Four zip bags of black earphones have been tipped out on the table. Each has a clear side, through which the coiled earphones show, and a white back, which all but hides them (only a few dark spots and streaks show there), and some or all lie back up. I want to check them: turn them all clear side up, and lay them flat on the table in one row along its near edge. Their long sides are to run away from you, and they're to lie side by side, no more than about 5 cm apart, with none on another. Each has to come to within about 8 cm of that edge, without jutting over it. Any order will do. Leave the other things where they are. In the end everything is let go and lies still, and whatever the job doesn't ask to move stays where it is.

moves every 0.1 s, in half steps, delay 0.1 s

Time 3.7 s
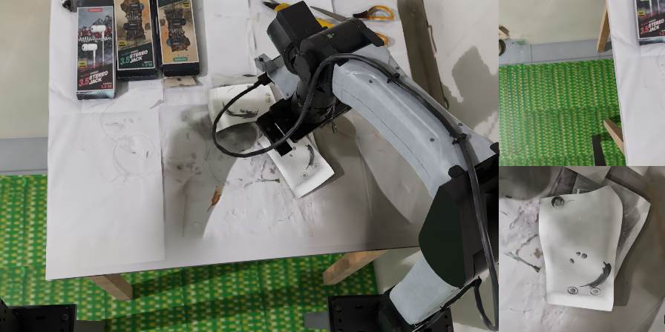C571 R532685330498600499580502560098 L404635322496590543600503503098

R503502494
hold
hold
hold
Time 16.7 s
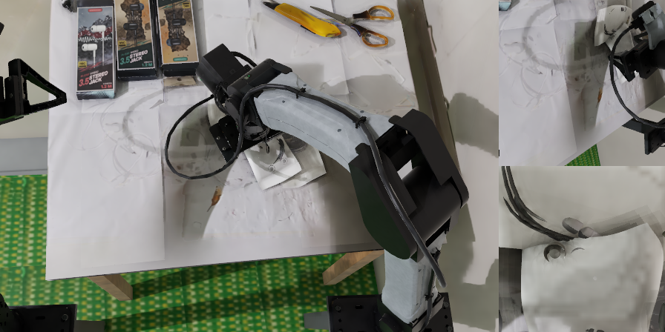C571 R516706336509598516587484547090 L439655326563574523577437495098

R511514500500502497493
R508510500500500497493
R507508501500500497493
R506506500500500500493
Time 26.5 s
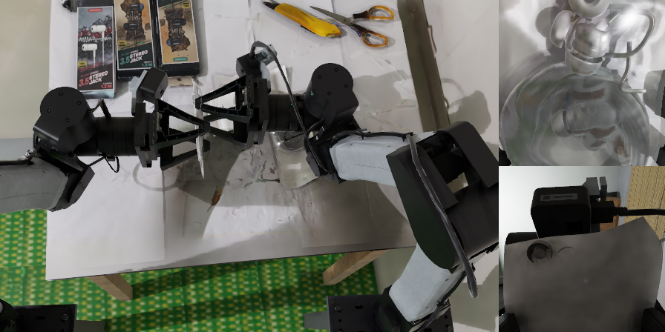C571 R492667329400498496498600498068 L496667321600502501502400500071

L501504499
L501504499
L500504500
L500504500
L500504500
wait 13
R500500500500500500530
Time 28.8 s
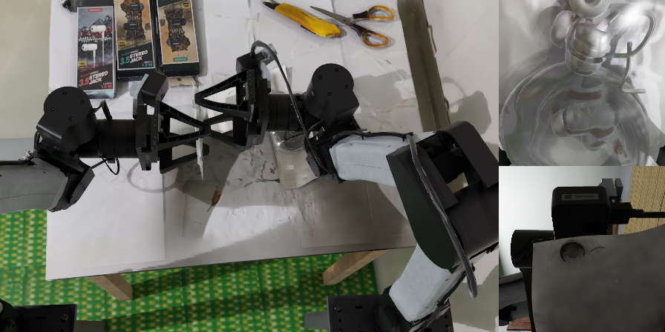C571 R492667329400498496498600499097 L496670321600504501504400504071

R500504500 L500484500507500496500
R527504503501496496500 L467486494507500504500
R555504508504494493500 L437492488505500513500
R565508509519480482500 L416502473500500535500
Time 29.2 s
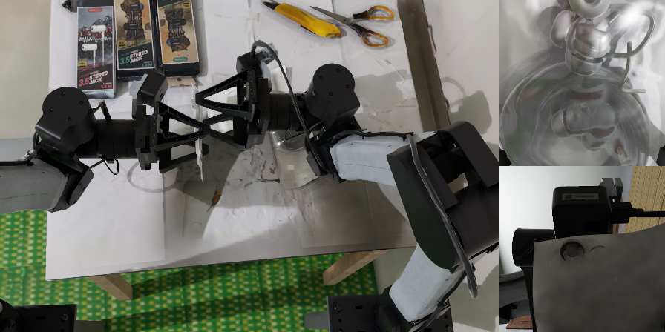C571 R495667329400498495498600499097 L493670321600506503506400503071

R562512506533466473500 L411512464498502555500
R541518500543452466500 L423532448488506571500
R538532494542446460500 L422554443482506584500
R542548487545438452500 L414566434478502597500
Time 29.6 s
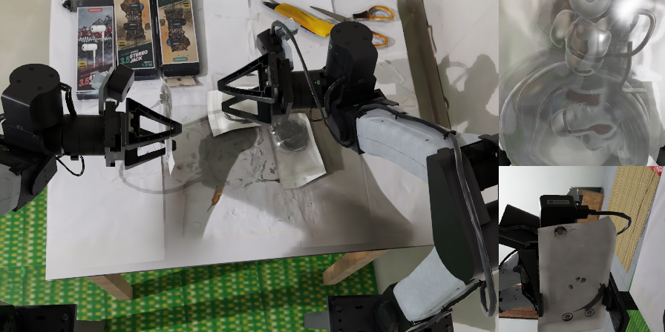C571 R501664335401509488507598517097 L483668320597525505525403499071

R548554487550430446500 L404568427478500605500
R552560485556422437500 L401564419481502611500
R554558480561414431500 L399564417480502612500
R556554473568406427500 L404568418478502608500
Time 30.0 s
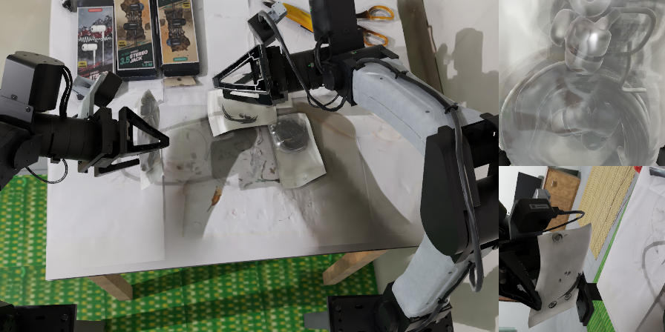C571 R500668341405524482517593533097 L473675315577564506563423505071

R555552464569398423500 L412570424478500600500
R555554456568394418500 L413566435482496595500
R553558451564392417500 L415560448486494594500
R546560445560398421500 L416564458489492591500
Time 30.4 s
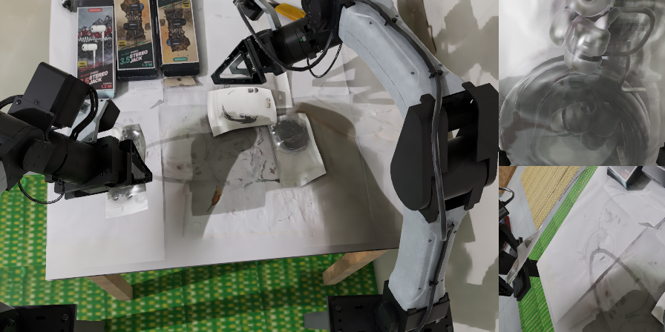C571 R501671348422557475526567570097 L464685306541591499591459506071

R543562445551414430500 L415574459489488591500
R544564453537432436500 L418592462491488571500
R536556482538444442500 L421608462495488553500
R524546501541450445500 L435600470496488534500
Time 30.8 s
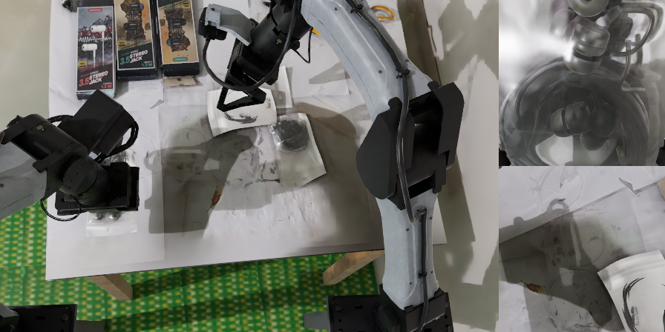C571 R502676345453585474510534593097 L455699299507600494600493507071

R517550505538452445500 L460578487501490520500
R513556509536454444500 L483548506506492508500
R510560515538456445500 L490534507506494505500
R510558515528460447500 L492518503502496504500
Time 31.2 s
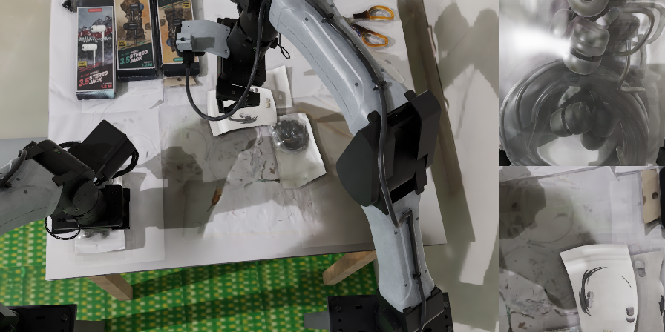C571 R500679347478597490493509599097 L451710297501600495600500509071

R509552519521464448500 L490510499500496506500
R513544512508476459500 L488504495497496506500
R525538496497486468500 L485502489496496507500
R535528480488492475500 L484502488495496509500
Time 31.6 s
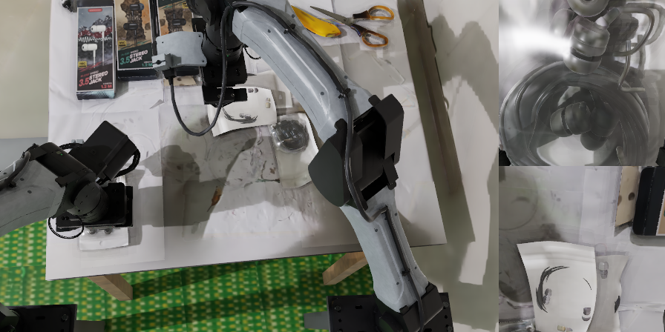C571 R497684351493600502481497598097 L452711299502600497600498509071

R529520481487494482500 L484502485495496509500
R522520479487496485500 L484502485493496507500
R522526477485496486500 L485502486495496506500
R520526478487498488500 L488502489496498504500
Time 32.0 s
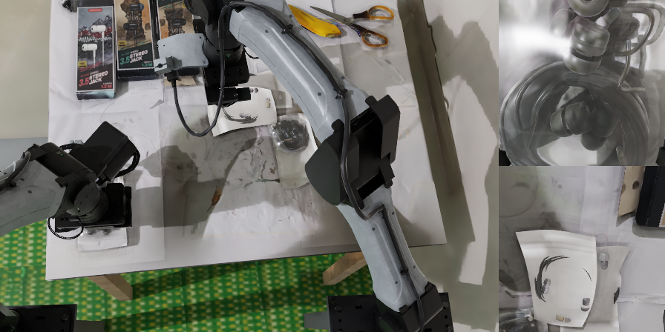C571 R499684351497600501479498598097 L451711298500600496600500510071

R515518484490498490500 L493500493
R509512487493500493500
R504508493
R501500499
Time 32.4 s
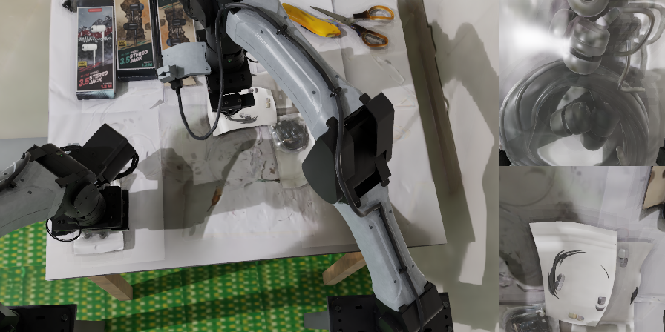C571 R501687348502600496479504598097 L450711297498600495599502510071

R499494501
R497492503
R497492503
R497492503
R497492503
R497492503
R497494503
